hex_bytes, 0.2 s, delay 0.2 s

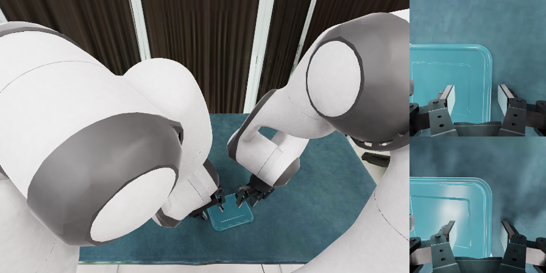R 142 726 423, -31 95 -9, 91 32 27, 50. L 22 725 388, 36 93 -5, -89 33 -32, 50. Camera 752, 0 69 72, 100 1 0

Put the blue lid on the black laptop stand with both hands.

80080080080080080071C800800800800800800703
